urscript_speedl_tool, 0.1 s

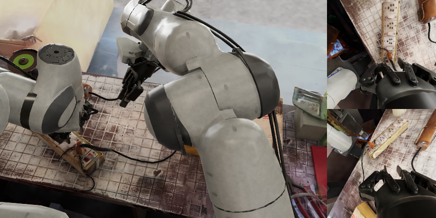R -131 844 632, -52 75 -41, -23 34 91, 40. L -256 806 483, -13 99 5, 62 4 79, 46. Camera 953, 0 82 58, 100 0 0

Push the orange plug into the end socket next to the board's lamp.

halt
